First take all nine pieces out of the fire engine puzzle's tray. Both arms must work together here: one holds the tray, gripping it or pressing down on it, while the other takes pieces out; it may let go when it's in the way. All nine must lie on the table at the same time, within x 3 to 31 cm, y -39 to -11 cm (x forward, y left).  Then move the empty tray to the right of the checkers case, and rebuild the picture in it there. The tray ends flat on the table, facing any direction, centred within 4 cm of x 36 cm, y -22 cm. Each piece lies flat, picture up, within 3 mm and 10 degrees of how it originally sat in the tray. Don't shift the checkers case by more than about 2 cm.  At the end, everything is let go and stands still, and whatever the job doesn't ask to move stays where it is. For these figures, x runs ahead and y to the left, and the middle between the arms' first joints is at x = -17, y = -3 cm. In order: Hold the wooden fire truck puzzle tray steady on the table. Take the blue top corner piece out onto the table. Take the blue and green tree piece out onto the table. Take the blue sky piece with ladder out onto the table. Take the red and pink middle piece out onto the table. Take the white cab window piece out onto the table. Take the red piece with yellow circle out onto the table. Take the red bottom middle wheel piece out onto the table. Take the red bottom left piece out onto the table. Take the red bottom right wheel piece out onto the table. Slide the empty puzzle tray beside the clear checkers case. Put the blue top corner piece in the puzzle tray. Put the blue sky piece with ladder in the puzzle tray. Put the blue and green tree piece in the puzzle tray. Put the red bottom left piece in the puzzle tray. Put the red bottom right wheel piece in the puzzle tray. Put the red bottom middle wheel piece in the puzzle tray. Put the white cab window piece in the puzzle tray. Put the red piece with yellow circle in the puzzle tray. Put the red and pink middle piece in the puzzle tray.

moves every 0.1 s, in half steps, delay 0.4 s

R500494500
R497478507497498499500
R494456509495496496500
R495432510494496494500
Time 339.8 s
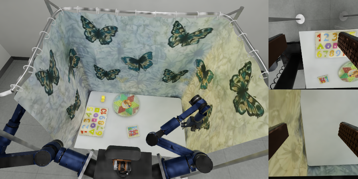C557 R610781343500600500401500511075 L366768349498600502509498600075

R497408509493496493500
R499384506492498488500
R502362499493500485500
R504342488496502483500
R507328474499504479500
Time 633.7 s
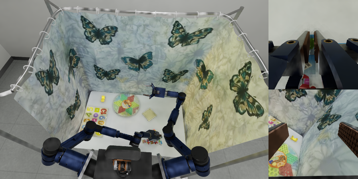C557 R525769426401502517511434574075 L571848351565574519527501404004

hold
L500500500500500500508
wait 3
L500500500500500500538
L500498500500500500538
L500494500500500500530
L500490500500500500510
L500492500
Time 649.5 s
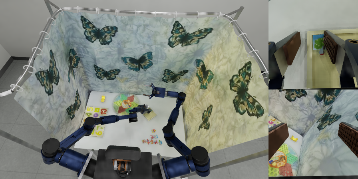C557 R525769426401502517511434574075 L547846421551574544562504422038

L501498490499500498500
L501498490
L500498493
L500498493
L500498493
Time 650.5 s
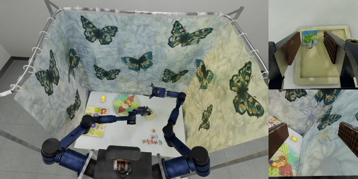C557 R525769426401502517511434574075 L547845415552574543562502422038

L501498497
L501498494
L501498494
L500500496
L500500496
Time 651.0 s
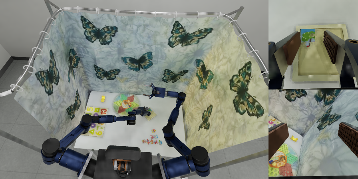C557 R525769426401502517511434574075 L547845414552574542562501422038

L500498496
L500498496
L501500497
hold
hold
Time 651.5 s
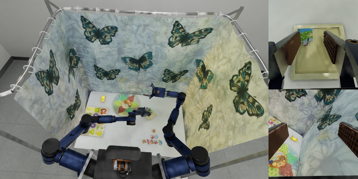C557 R525769426401502517511434574075 L548844412552574542562501422038

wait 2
L500502512
L500506522
L497506525501500502500
L498506527504500502500
L500506526
L499508524501498502500
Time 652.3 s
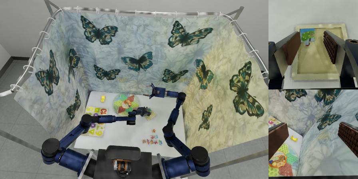C557 R525769426401502517511434574075 L547844414552574543562501422038

L498508527501498502500
L501504516
L500506504
L501510502
L498508504
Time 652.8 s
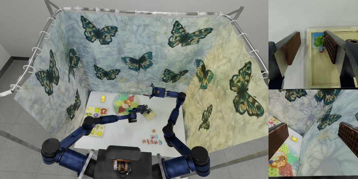C557 R525769426401502517511434574075 L546847421550574544563504422038

L494502506
L490500511
L490500514
L495496508
L498492501
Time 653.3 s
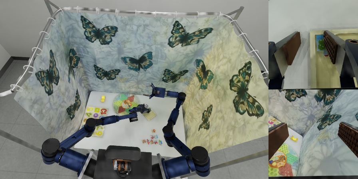C557 R525769426401502517511434574075 L546848423550574545563504422038

L501492490
L503494486
L502496484
L502496484499500498500
L501494487
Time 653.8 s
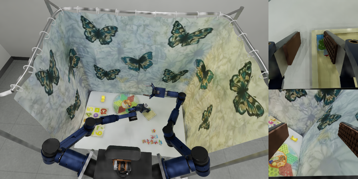C557 R525769426401502517511434574075 L545847424550574544563504422038

L501496487
L502498489
L501498490499502498500
L502498492
L501498494
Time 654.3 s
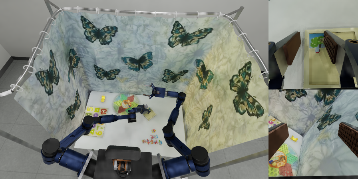C557 R525769426401502517511434574075 L546845420551574544563503422038

L502498492
L500498493497500499500
L500498496
L500498496
L501498494
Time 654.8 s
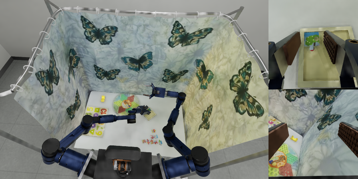C557 R525769426401502517511434574075 L547845417552574543562502422038

L501498494
L501498494
hold
L501500497
L500500496
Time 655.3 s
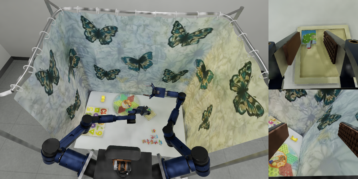C557 R525769426401502517511434574075 L547845416552574542562501422038

L501498494
L502498496
L501498497
L500498496
L500500496
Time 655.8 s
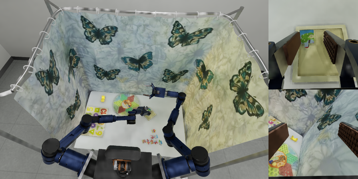C557 R525769426401502517511434574075 L547844415552574542562501422038

hold
hold
hold
hold
L499502513
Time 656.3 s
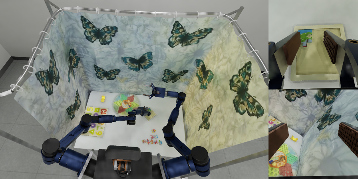C557 R525769426401502517511434574075 L547844414552574542562501422038

L498506523
L497506528503498501500
L497506525
L497508525502500503500
L496508527
L498506523503500501500
L499508513
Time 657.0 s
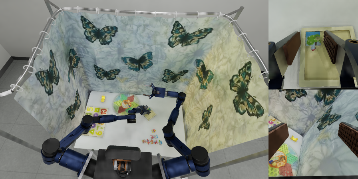C557 R525769426401502517511434574075 L546845419551574544563502422038

L501512502
L502508506
L502502511
L503494508
L501492502
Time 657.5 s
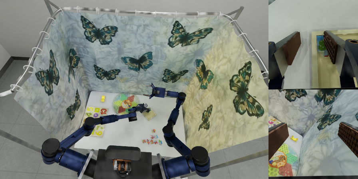C557 R525769426401502517511434574075 L545847424550574545563505422038

L499492491
L500494486
L500496486497500499500
L500496486
L499494487
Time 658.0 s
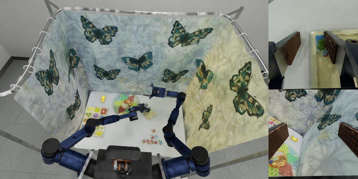C557 R525769426401502517511434574075 L546847425551574545563504422038

L500496488
L499498491
L499498491499500498500
L499496491
L500498493
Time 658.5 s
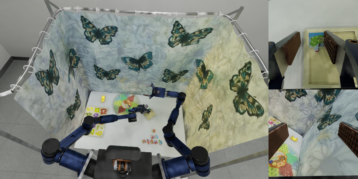C557 R525769426401502517511434574075 L546846421551574544563503422038

L500498493
L500498493
L500498496
L500498496499500498500
L500498496
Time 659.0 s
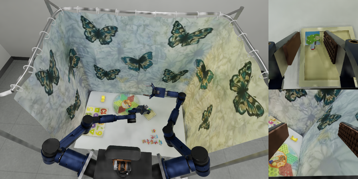C557 R525769426401502517511434574075 L546845418551574544563502422038

L500500496
L500500496
L500498496
L500498496
L500498496
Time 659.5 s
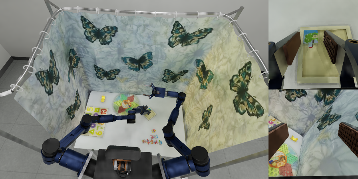C557 R525769426401502517511434574075 L546844417552574543563501422038

L500498496
L500500496497500499500
L500500496
L501498497
hold
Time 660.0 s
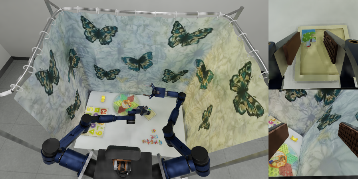C557 R525769426401502517511434574075 L546844416552574543563501422038

hold
hold
hold
L505502482500504500500
L518504436502514499500
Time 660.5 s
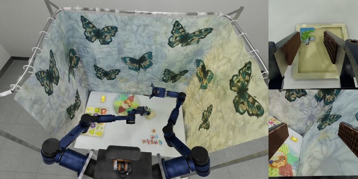C557 R525769426401502517511434574075 L546844415552574542563500422038

L529502386502522499500
L532496361501526497500
L527486368501524494500
L515488409502516496500
L505496463502508499500
L501500494
hold
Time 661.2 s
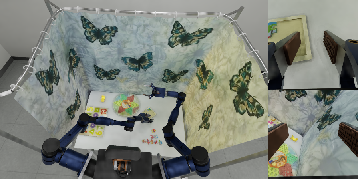C557 R525769426401502517511434574075 L552843391560573534550500413038

hold
hold
hold
L514516434500512500500
L544532310502536496500
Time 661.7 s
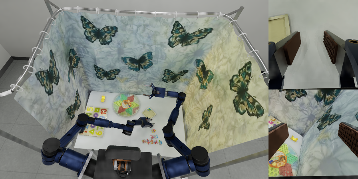C557 R525769426401502517511434574075 L554842383562572532545500411038

L550524282502540492500
L525510384498520494500
L504504476
hold
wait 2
L500502500
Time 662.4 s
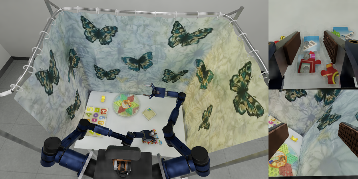C557 R525769426401502517511434574075 L561846351570569518525500403038

L500504500
L499504498
L499504498500498500500
L500504500
L502504499
L501502497500500500495
L499502498500500500495
L500500500500500500495
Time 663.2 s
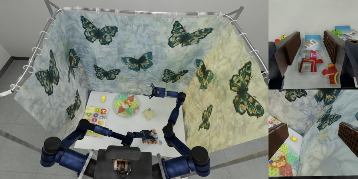C557 R525769426401502517511434574075 L561847351570569519526500403038

L500500500500500500495
L500500500500500500495
L502500499500500500495
L500500500500500500495
L499500498500500500495
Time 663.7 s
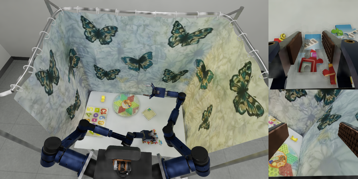C557 R525769426401502517511434574075 L561848351570569519526500404032

hold
hold
hold
hold
L500502500
